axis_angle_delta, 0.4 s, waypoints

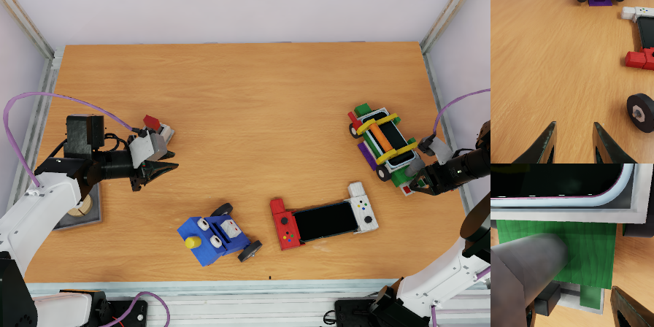R 297 -441 55, 5 35 -93, 39 -87 -31, 51. L 315 153 156, 29 -82 -50, -94 -33 0, 26. Camera 0 -3 863, 40 -1 -92, -1 -100 1

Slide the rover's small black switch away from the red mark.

right position: -0.2 0.0 -0.2; rotation: 0.76 0.61 -0.23 3.1; gripper: 4.5
left position: 0.0 0.0 0.1; rotation: 0.84 -0.53 0.05 0.6; gripper: 2.6
